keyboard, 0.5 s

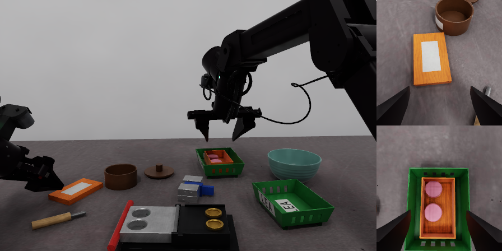R 79 216 774, -7 86 51, 99 0 13, 64. L -270 250 583, 42 68 61, 84 -2 -55, 70. Camera 307, 0 23 97, 100 0 0

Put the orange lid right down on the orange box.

L> d3 f8 w13 k2 q4 j1 z2
